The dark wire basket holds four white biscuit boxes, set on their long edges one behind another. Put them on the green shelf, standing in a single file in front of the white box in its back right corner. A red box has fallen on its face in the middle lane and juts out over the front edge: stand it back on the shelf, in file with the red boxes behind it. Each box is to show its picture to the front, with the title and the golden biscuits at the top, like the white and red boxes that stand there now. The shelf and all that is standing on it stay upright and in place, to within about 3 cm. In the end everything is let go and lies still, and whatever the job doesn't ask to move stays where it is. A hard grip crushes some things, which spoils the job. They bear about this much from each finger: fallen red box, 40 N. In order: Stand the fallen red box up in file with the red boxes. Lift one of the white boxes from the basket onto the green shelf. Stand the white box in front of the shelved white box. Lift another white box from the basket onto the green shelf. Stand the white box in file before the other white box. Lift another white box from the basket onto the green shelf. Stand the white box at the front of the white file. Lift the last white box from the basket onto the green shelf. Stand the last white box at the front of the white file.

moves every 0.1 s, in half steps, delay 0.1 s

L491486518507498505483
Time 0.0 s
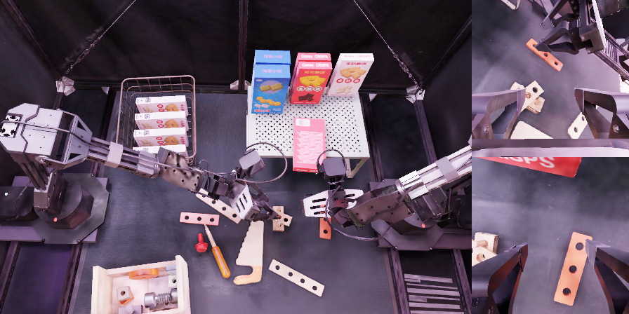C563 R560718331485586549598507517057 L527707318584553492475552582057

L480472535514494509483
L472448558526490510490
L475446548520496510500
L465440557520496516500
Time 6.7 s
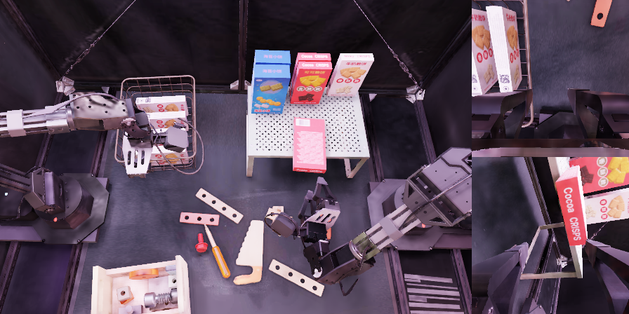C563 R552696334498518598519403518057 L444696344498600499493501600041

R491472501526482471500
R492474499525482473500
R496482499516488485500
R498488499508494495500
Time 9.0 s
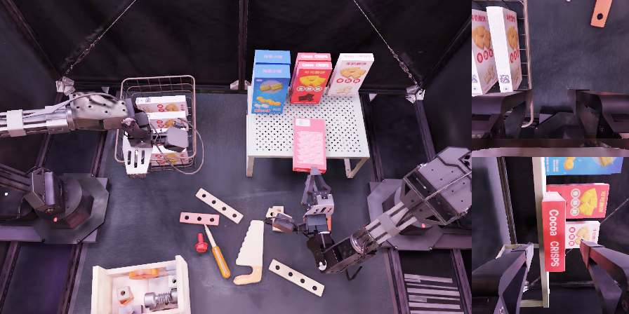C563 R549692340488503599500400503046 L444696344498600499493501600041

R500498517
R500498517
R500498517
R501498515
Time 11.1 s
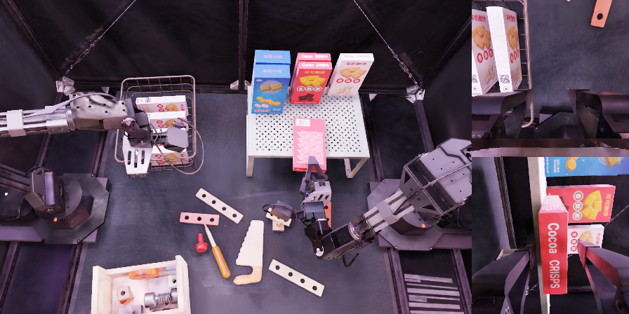C563 R549692348488504599500400504038 L444696344498600499493501600041

R500500500499500502481
R500500500500500500481
R500500500500500500485
R500500500500500500486
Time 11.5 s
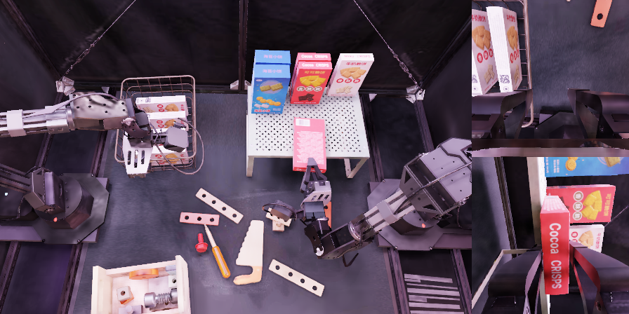C563 R549692348488504599501400504020 L444696344498600499493501600041

R500500500500500500491
R500500500500500500491
R500500500500500500491
hold
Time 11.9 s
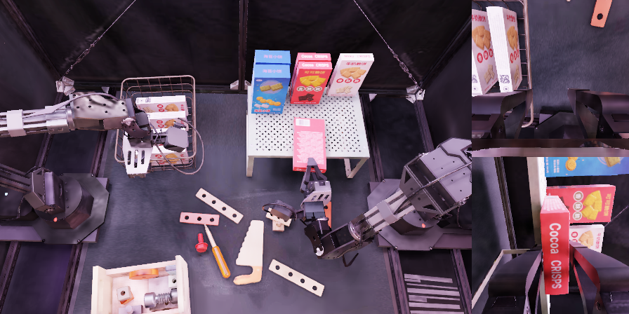C563 R549692348488504599501400504020 L444696344498600499493501600041

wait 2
R500490500493500502490
R501478503485500501490
R501478503485500499490
R499476504485500501490
R499474504482500502490
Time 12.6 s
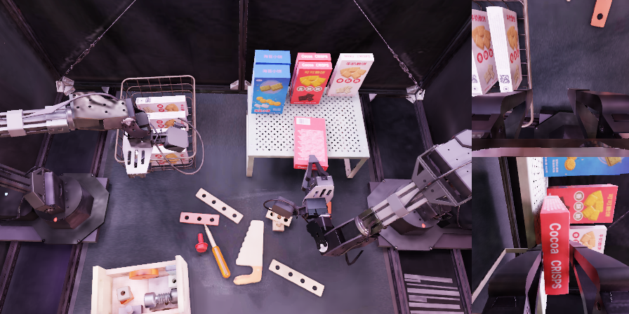C563 R549689348488511599501401511020 L444696344498600499493501600041

R497478501485500501490
R495476502482500502490
R495474502480500501490
R495476502484500503490
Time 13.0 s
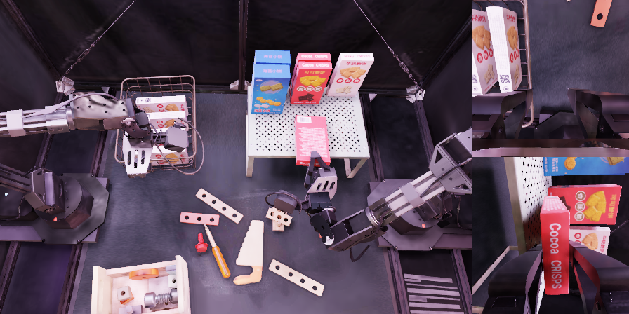C563 R549685349488521597501402521020 L444696344498600499493501600041

R495474502484498503490
R494472504480498503490
R492476503482500502490
R493476506480500501490
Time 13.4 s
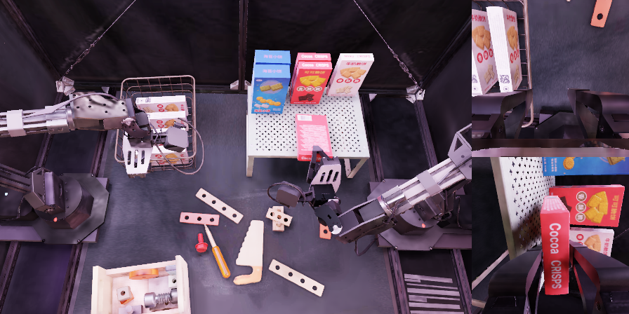C563 R550680350487532594502406533020 L444696344498600499493501600041

R493474508476498502490
R493476508480498503490
R493476508479498505490
R490474509475498503490
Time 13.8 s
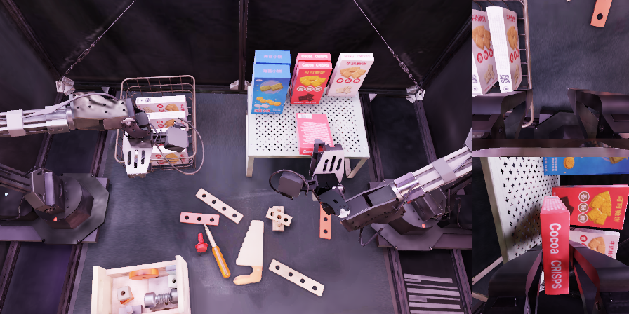C563 R550677352486544589502410544020 L444696344498600499493501600041

R490478509480500503490
R491478512478500502490
R491476512476498502490
R489476511479498505490
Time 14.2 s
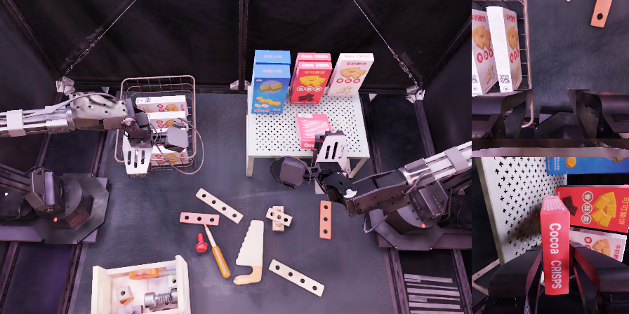C563 R550674354486554583502416555020 L444696344498600499493501600041

R489478513479498505490
R489476513475498503490
R489478511480498503490
R490478515480498503490
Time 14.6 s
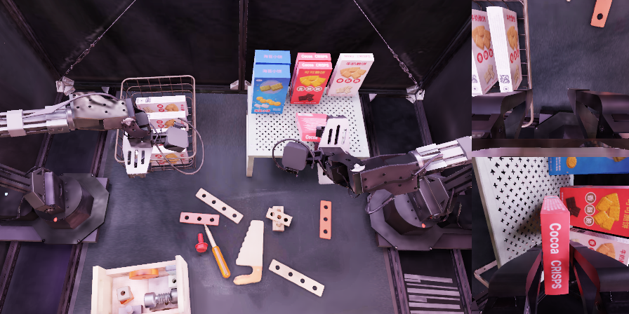C563 R551671357486565575503425566020 L444696344498600499493501600041

R489478517475496503490
R488480515481498506490
R487480517479498505490
R487476517475496503490
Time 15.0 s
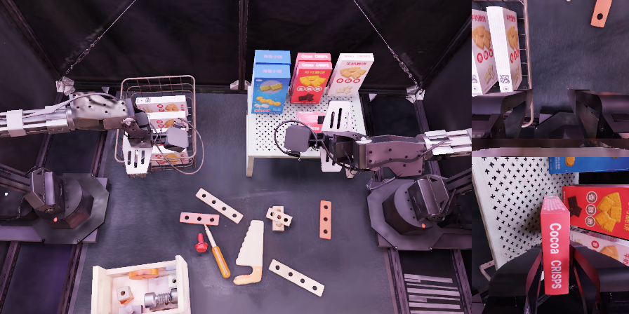C563 R551669360485575565503435576020 L444696344498600499493501600041

R487478517481498504490
R488480519481500506490
R484480520476496506490
R485482518481496506490
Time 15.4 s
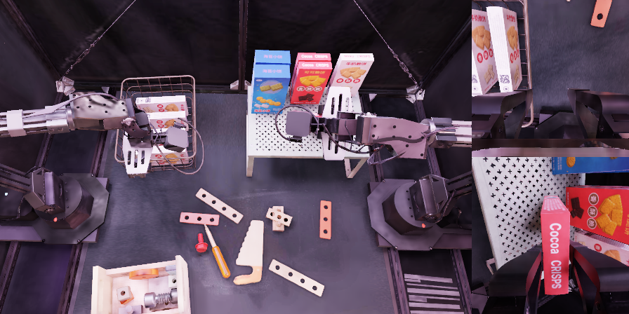C563 R551666363484581556503444583019 L444696344498600499493501600041

R487482523479498505490
R485482522477496504490
R485486518481498504490
R487488523480498503490
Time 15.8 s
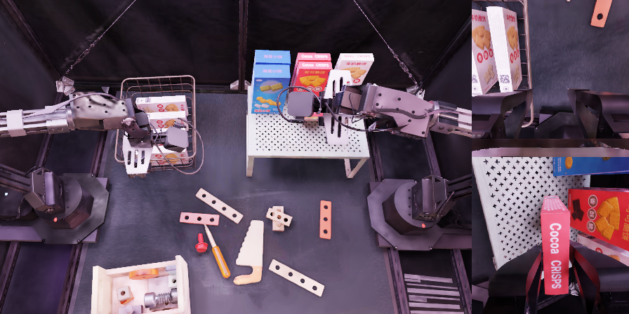C563 R552664368483588544505456590019 L444696344498600499493501600041

R485488522475496503490
R485490522480498503490
R486490525481500504490
R483490521480496503490
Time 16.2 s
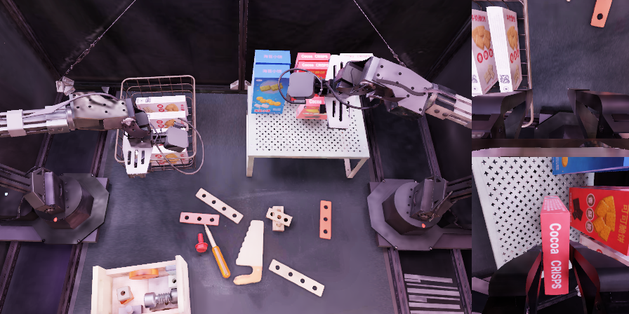C563 R551662371482593533504467594019 L444696344498600499493501600041

R485492522480496503490
R486490525481498504490
R486492520483496504490
R486492520483496504490
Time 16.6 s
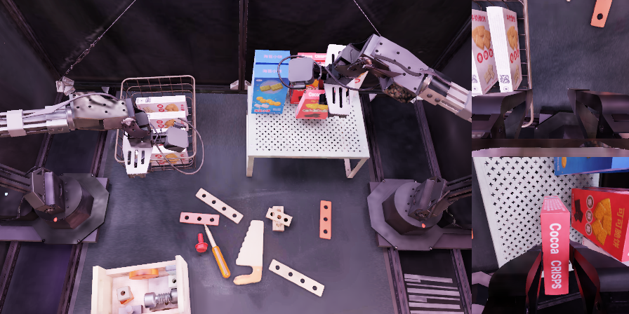C563 R551662375482596522504478597019 L444696344498600499493501600041

R485492518485496505490
R485494518486496503490
R485494516488496504490
R484496515490496505490
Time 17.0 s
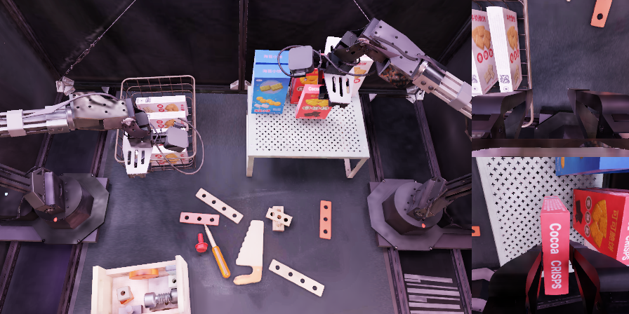C563 R551661377481597514504487599019 L444696344498600499493501600041

R485496516490496503490
R486496514492496503490
R487496512492496503490
R488494510494496504490
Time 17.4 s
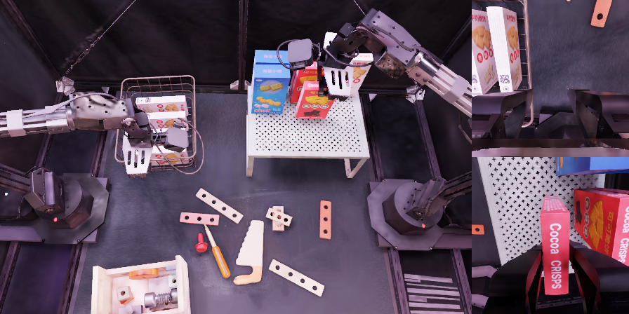C563 R551661379481598509504492600019 L444696344498600499493501600041

R485496511494496504490
R485496511492496503490
R485496511492496505490
R486496514492496505490
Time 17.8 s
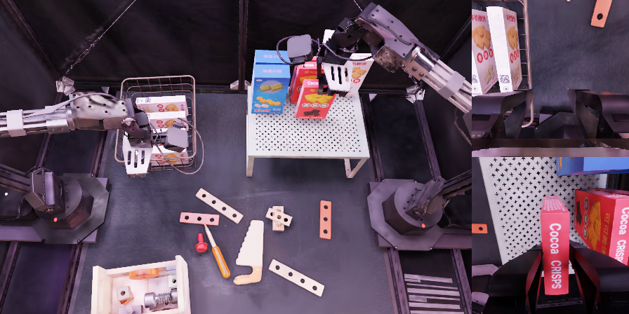C563 R551661380481598505504495600019 L444696344498600499493501600041

R487496512494496504490
R487496512494496504490
R487496512492496503490
R487496512492496505490
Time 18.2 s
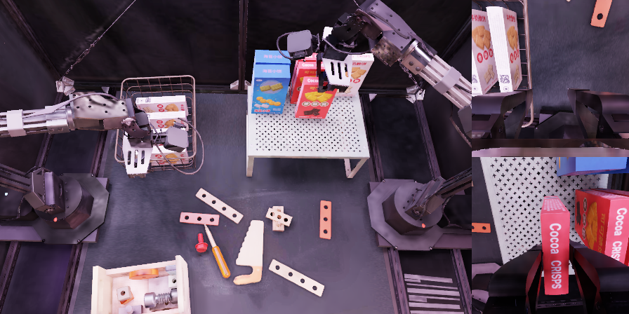C563 R551661382481598500504500600019 L444696344498600499493501600041

R485496511494496504490
R486496508499496504490
R485496505500494504490
R486496503500494504490
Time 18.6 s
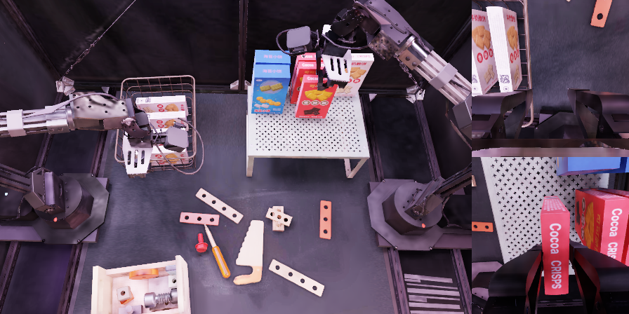C563 R551661383481598498504503600019 L444696344498600499493501600041

R486494503500494504490
R486496503500496504490
R490498503
R493498502
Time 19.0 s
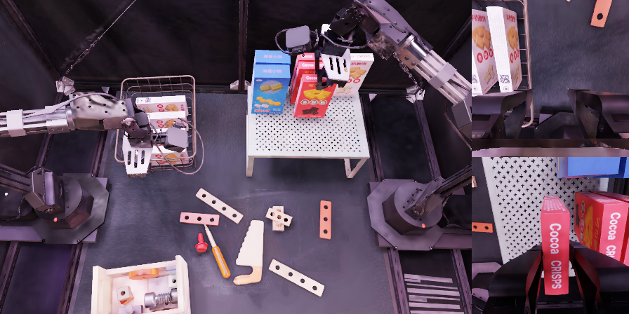C563 R550661383480598498503503600019 L444696344498600499493501600041

R496498500
hold
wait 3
R500504504
R501506509502498501490
